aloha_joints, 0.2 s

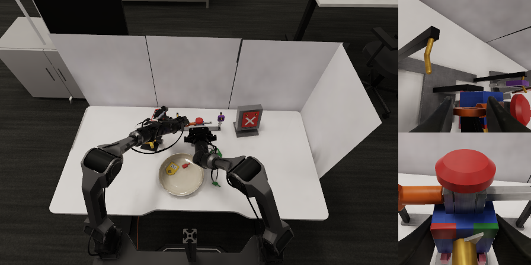R joints 45 125 -73 63 -42 -41, 471 -18 118, 92 9 -37, 11 -99 2, 48. L joints -26 111 -74 -84 15 35, 477 53 155, 61 -54 -57, 6 -69 72, 29. Camera -153 -35 1028, 55 2 -83, 5 -100 1
[-0.445, 1.938, -1.290, -1.463, 0.257, 0.604, 0.29, 0.794, 2.176, -1.276, 1.094, -0.728, -0.721, 0.48]

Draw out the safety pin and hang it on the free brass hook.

[-0.404, 1.923, -1.267, -1.489, 0.306, 0.632, 0.23, 0.793, 2.175, -1.275, 1.096, -0.730, -0.705, 0.39]
